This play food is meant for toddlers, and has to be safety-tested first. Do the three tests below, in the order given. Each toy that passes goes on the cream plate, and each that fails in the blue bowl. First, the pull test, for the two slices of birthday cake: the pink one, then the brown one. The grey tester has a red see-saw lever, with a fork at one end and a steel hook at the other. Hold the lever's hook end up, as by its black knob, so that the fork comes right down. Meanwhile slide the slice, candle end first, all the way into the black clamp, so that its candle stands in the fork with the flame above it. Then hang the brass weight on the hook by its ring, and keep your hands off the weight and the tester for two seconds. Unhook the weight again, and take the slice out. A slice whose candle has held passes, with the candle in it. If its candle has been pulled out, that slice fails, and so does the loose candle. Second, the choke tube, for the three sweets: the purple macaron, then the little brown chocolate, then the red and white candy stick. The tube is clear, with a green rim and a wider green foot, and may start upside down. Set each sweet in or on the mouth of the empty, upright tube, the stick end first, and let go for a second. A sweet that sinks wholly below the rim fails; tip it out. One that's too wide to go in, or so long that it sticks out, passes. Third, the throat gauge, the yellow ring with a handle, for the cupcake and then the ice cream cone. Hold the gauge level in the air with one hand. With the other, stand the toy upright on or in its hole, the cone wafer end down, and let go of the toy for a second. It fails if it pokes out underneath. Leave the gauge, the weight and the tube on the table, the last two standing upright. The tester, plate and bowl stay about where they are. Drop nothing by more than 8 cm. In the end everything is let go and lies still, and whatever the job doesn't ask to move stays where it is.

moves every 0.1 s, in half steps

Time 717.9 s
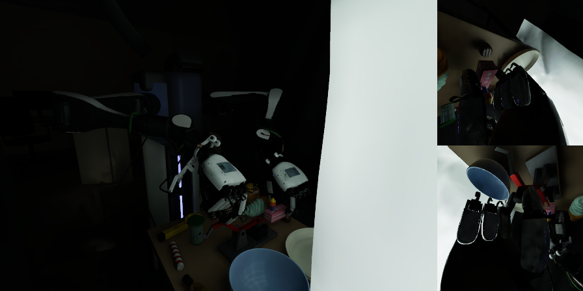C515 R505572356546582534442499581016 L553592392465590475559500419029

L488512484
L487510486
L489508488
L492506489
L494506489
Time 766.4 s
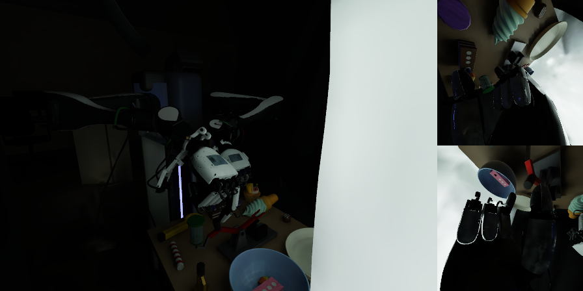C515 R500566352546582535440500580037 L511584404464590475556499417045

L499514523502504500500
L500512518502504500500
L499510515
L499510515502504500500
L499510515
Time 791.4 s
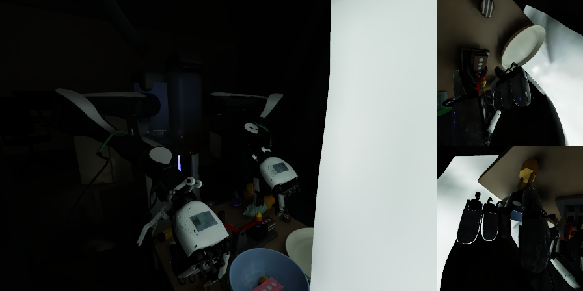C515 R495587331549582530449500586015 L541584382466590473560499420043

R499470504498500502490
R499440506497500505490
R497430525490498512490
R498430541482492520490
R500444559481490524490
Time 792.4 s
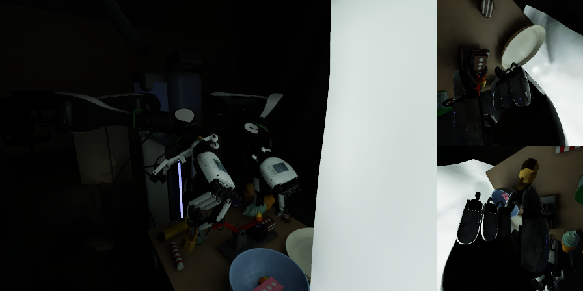C515 R491568347514598513440498580015 L541584382466590473560499420044

R508492507
R502492498
R502494498
R502494498
R502496498
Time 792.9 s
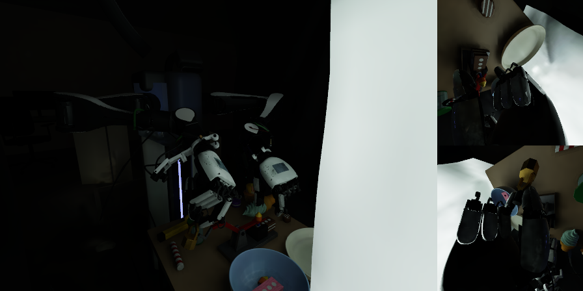C515 R491568347514598513440498580015 L541584382466590473560499420044

R502496498
hold
hold
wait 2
R507510503499510496490
R515520505499518494490
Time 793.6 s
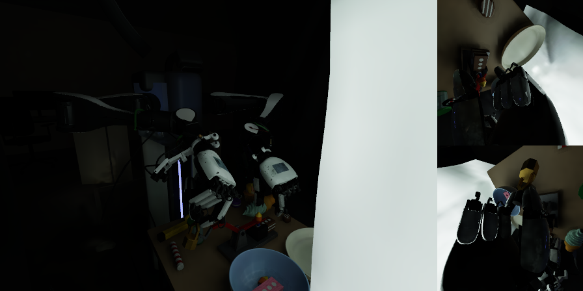C515 R491568346516598511442500582015 L541584382466590473560499420044

R514520507500512500490
R515520511502504500490
R514516509
R510516508504500497490
R508514507
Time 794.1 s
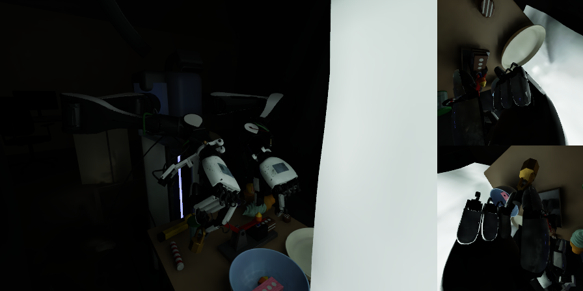C515 R494572348519597511447500585015 L541584382466590473560499420044

R505514505508500490490
R505514503515500483490
R498512498518500478490
R491508494518502478490
R488508492517502476490
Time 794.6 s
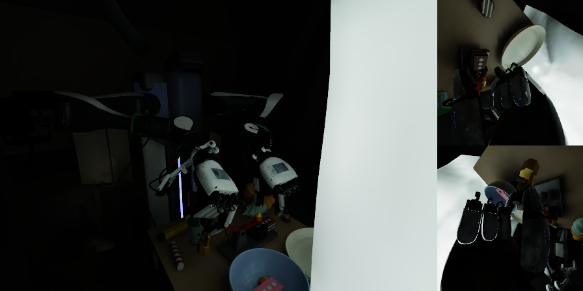C515 R496574349535590524447499585015 L541584382466590473560499420044

R489508494519502476490
R489504496512502487529
R491502496505502495529
R498502498502500498522
R499504504504500499513
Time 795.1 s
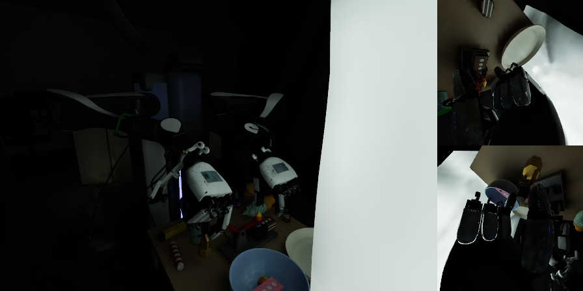C515 R495574348543586528447499585031 L541584382466590473560499420044

R499506504502502502509
R499506504502502502506
R499504504502500500505
R501502504502500500505
R500502502500500500505
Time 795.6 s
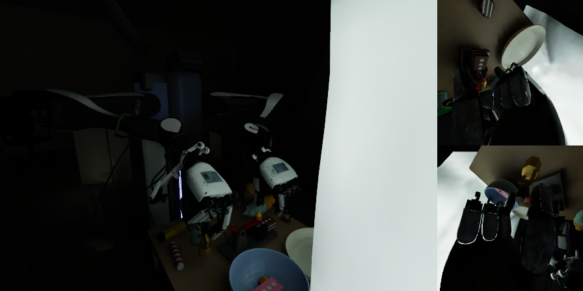C515 R495574348544585529447498585034 L541584382466590473560499420044

hold
hold
hold
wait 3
R493484495
R486470491
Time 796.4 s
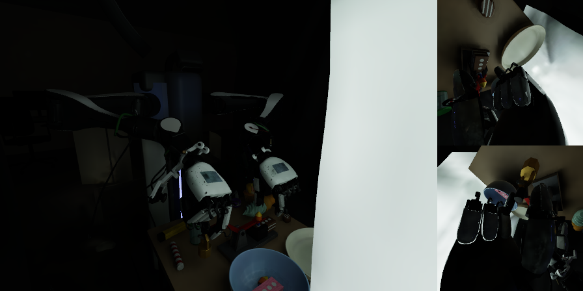C515 R495575349542586530446497584035 L541584382466590473560499420044

R483460485
R480456482
R485472489
R494488493
R498498498
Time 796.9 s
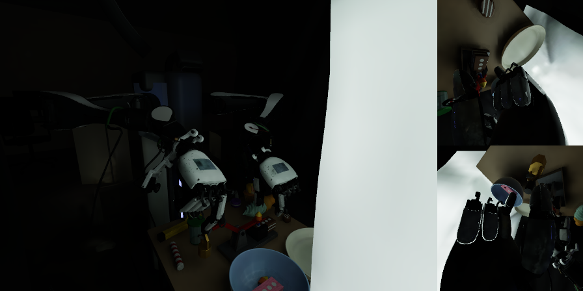C515 R492567346544585529447498585035 L541584382466590473560499420044

hold
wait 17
R505514503505494497500 L498518500495500495500
R508526507507490496500 L498530498492500491500
R507528505507490496500 L497540505496500491500
R502520498504494497500 L491530504
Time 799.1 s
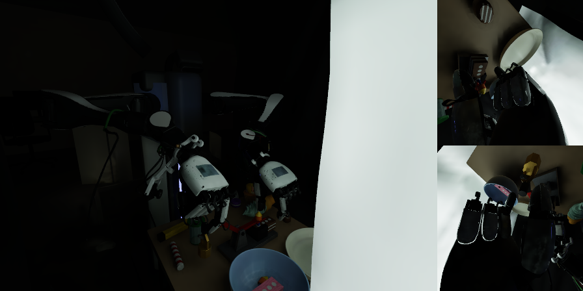C515 R494571348543583535442496581035 L542589382471590468562493422044

R502516498 L490524500
R502514498 L493520497498502498500
R502514500 L495518497
R502514500 L496520499
R504514501 L495518497
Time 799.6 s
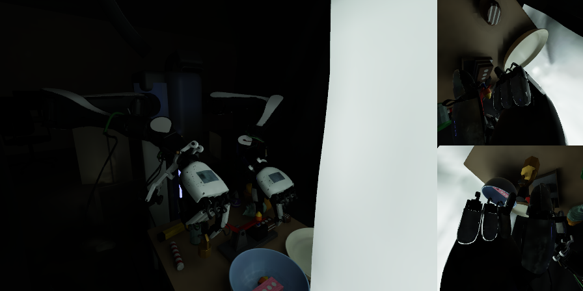C515 R494573348544583535441497581035 L541592382471590468561491421044

R502510500502498500500 L497514496
R502508500 L496512499
R502506498 L498510498
R502504498500502500464 L498506498500500500460
R502502498500502500464 L498504500500500500460
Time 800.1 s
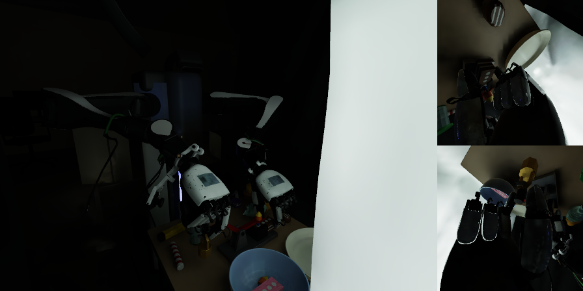C515 R495575349544582536441496580019 L541595382471590468561491421031

R502502498500500500479 L498502498500500500469
R500500498500500500489 L500502498500500500475
R500502498500500500489 L498502500500500500475
R500502498500500500489 L498500500500500500475
R500502498 L500500500
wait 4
R500496500489498508490
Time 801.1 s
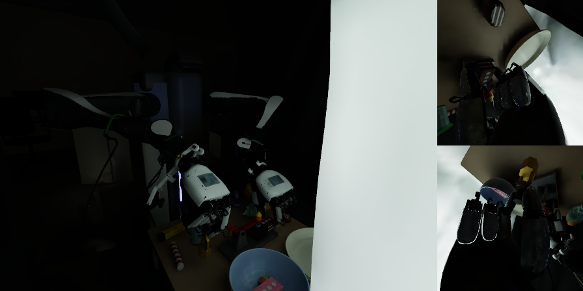C515 R495575349544582536441496580014 L541595381471590468561491421028

R502490502481496514490
R505488505476496521490
R505486505478498523490
R494480499482500522490
R488472492484502520490
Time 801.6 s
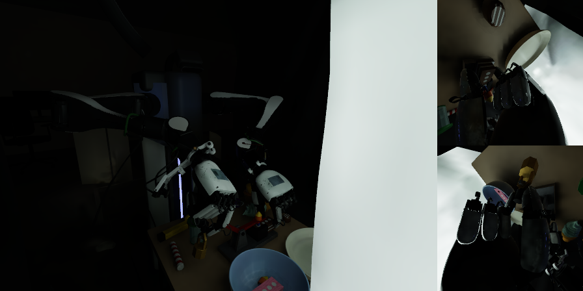C515 R494574348526594522439498579014 L541595381471590468561491421028

R473472479488502513490
R464474473493502506490
R461484459499502496490
R460492447504502489490
R490514445512504481490 L517500511
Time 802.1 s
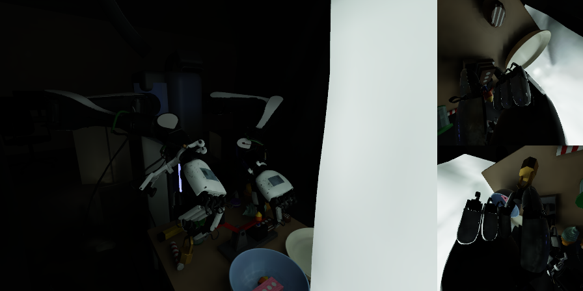C515 R488572341525594522439497579014 L541595382471590468561491421028

R514532442517506476490 L532500524
R517522462511504483490 L527500521
R528524468510500481490 L536498527
R539534463517500474490 L541498530
R529524472512500481490 L534498524
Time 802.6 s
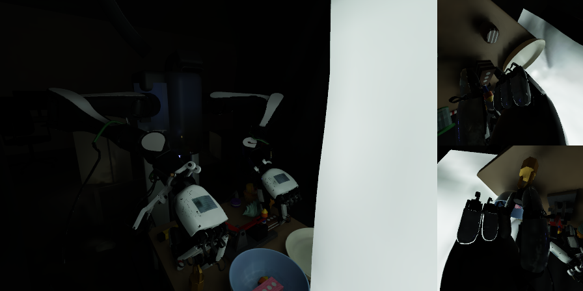C515 R492581332541585534441496581014 L547595386470590468561492421028

R516520478506500491490 L534494524
R515524485506498491490 L529490522
R512528491505498493490 L526474517
R509528496 L521458512
R508514500500498498529 L526452480
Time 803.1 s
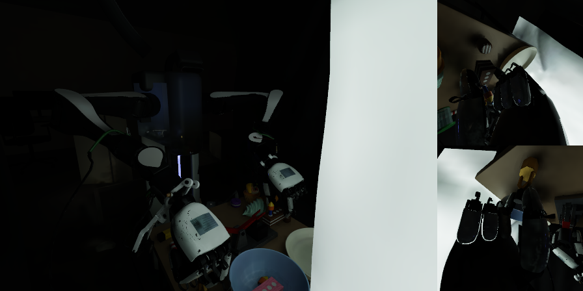C515 R495586329546581536441498581015 L552591390471591470560493421028

R505506505500498500529 L531454453
R502504508502500502522 L527466453
R505496505502500500513 L528484447
R505494503502500498509 L528502439500500500490
R504494501500500498507 L528508429
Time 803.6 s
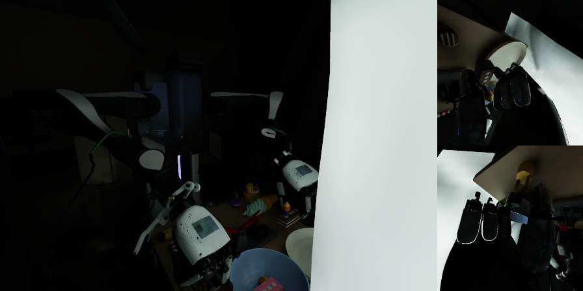C515 R495588329545581537441496581033 L560586381472591469561492421028

R502496502500500498505 L531508424
R500498502500500500505 L531508424
L530508426500500502490
L529506424
L529506422
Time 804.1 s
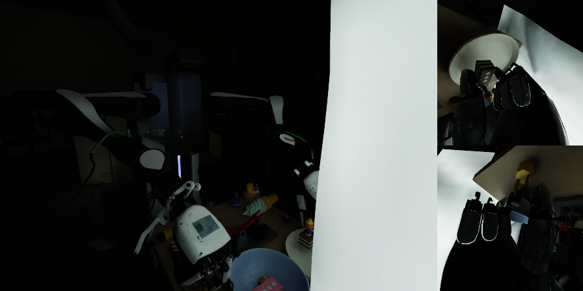C515 R495588330545581537441496581035 L569589365472591470562493422028

L529506422
L512504450
L509506455
L511508457
L513508456498500498490
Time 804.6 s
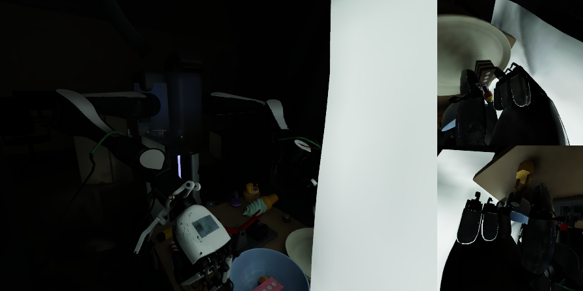C515 R495588330545581537441496581035 L576591352472591470562493422028

L510506461
L504506471
L498512482
L496516489
L497516495
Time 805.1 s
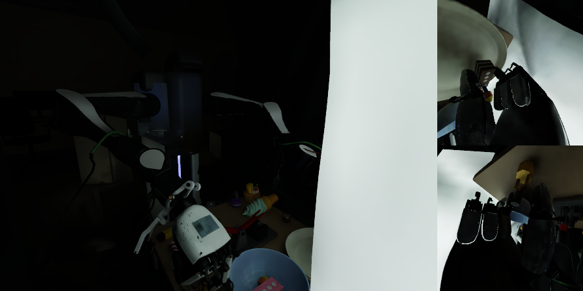C515 R495588330545581537441496581035 L577592348472591468562491422028

L497516496
L499516496
L499516496502502502490
L497512496
L495504495498500500516
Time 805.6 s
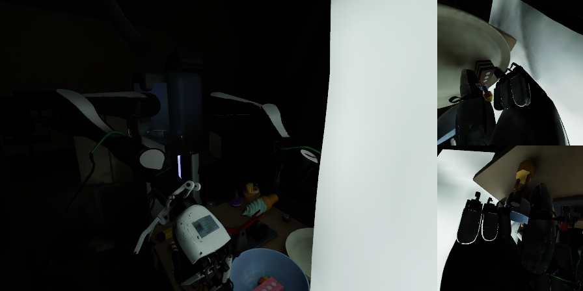C515 R495588330545581537441496581035 L578596347472591470562493422029

L495500497498500500516
L498500500502502500513
L498500500500502500508
L498498498498500500507
L502500500500500500506
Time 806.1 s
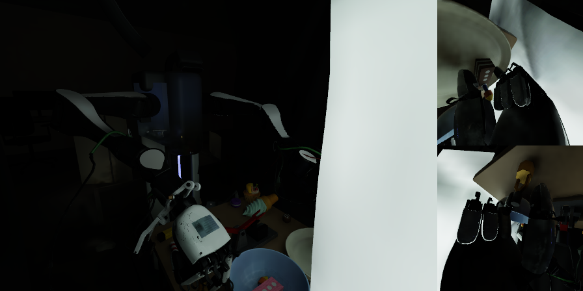C515 R495588330545581537441496581035 L577596347472591469561492421034

L500502500500500500505
L500500500500500500505
hold
hold
hold
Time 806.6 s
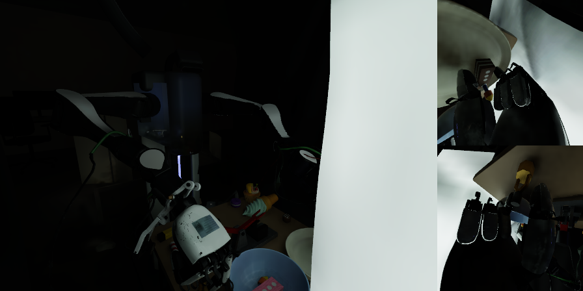C515 R495588330545581537441496581035 L577596347472591469561492421035

hold
R495474495 L503470504
R488448490498500498500 L503440505
R487424505490498502523 L486428530498504500500
R482418522482494510523 L484432563500506500500
R492438539484492510519 L483458583504508499500
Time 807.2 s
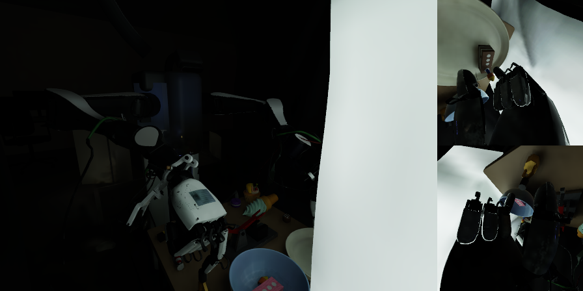C515 R492576330540586531439499579046 L572586351471591471557493418035

R499458543486490509512 L485476585504506499500
R496470542484488513508 L485484583504508497500
R496482529490492510506 L490488559502506498500
R498488529489494508505 L488490558502504500500
R496490531486492511505 L483488567504506499500
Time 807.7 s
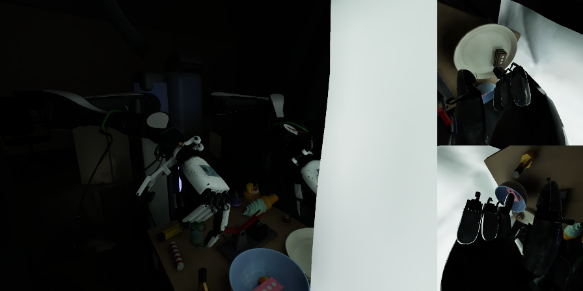C515 R491569338530593523433503574054 L567582366470592475552494415035

R496492540486490513500 L477488576504508499500
R500496531491492508500 L487490556
R500498529489492508500 L488490558502504498500
R496500531486490513500 L483488565502506498500
R496502540485488515500 L477488576504508497500
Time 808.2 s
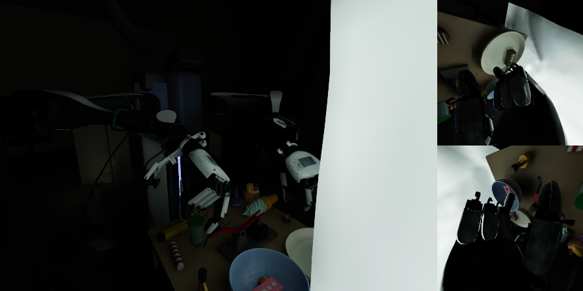C515 R490567345519597513427505568054 L560579382469593479545495411035

R501502533490492510500 L485492556504506499500
R501504533490490510500 L487490556502506498500
R499502533486490511500 L481488565502506498500
R498504541484488513500 L475488577504508499500
R501506535490490510500 L485490556
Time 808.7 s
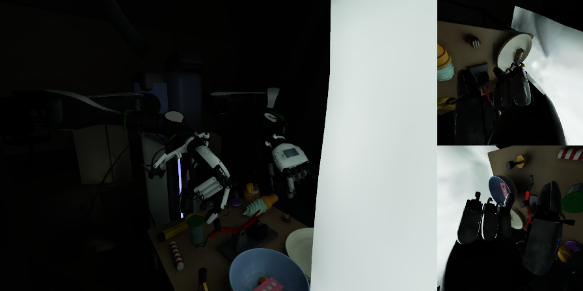C515 R490566351510599503423506563054 L555577395469594483539497408035

R501506535492490510500 L487490556502504498500
R497504533486490511500 L481488563502506498500
R496506540484490513500 L473488575504508499500
R499508535490492510500 L483490557
R501512535490490510500 L485490556502504498500
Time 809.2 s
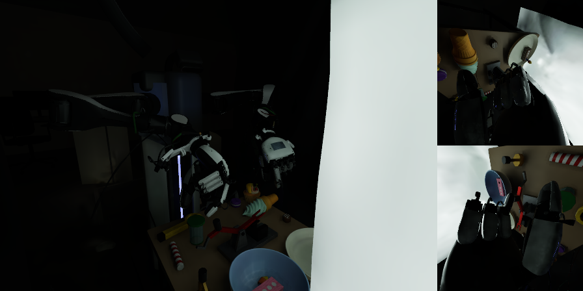C515 R489567358501600491418506556054 L549574409469594487534498406035

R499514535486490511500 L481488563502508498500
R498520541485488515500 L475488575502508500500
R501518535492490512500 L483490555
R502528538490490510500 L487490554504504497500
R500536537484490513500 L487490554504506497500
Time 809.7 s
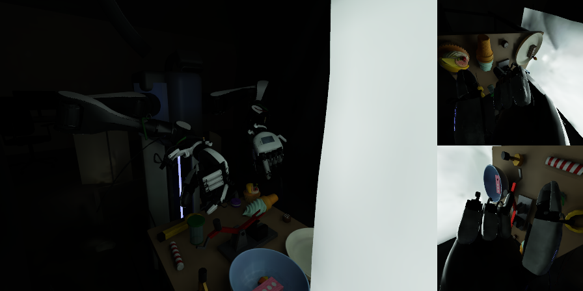C515 R488569364494598479414506551054 L545572421470595490528499404035

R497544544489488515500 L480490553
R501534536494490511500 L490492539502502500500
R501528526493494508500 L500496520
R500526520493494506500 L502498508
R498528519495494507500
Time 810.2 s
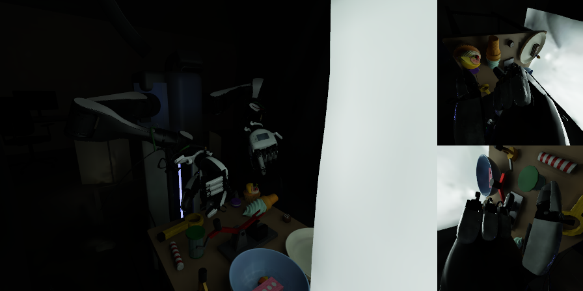C515 R488577371488595470410502544054 L542571428470595492526500403035

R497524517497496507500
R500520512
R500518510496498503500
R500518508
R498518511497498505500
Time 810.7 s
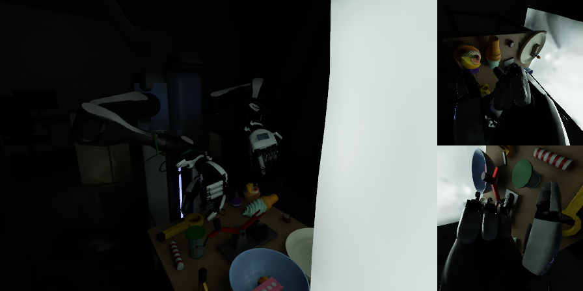C515 R488580373486593467409501542054 L542571428470595492526501403035

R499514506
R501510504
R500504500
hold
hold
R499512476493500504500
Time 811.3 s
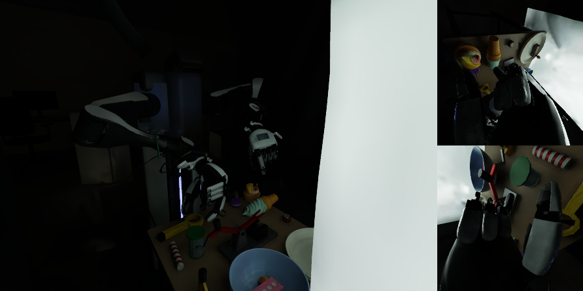C515 R488582374485593465409501542054 L542571428470595492526501403035

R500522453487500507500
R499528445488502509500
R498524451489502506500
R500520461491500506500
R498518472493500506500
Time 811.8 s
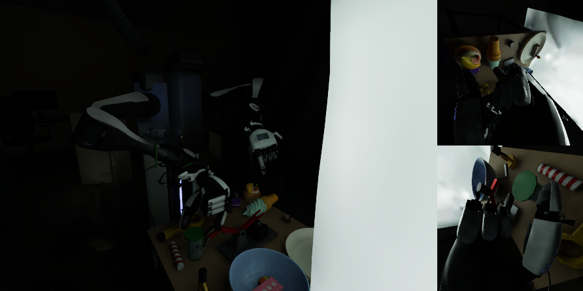C515 R488586363481588457409501542054 L542571428470595492526501403035

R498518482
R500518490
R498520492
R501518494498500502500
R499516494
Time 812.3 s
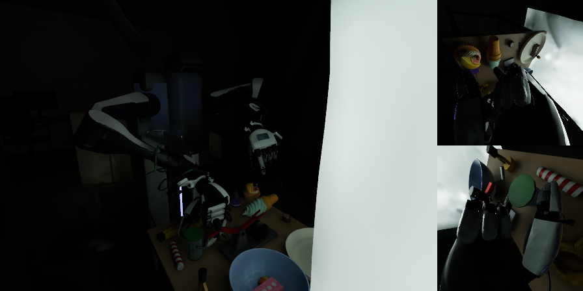C515 R487590360479587455409500542054 L542571428470595492526501403035

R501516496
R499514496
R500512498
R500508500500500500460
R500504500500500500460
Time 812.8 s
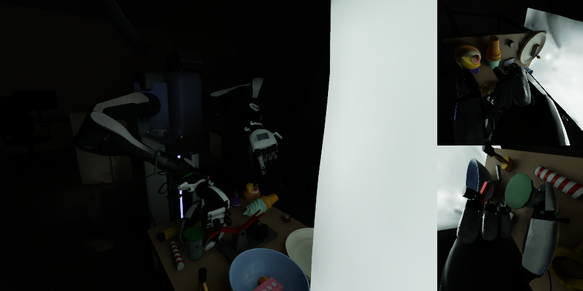C515 R487592359479586454409500542042 L542571428470595492526501403035

R500502502500500500460
R500502500500500500466
R500502502500498500466
R500502500500500500466
hold
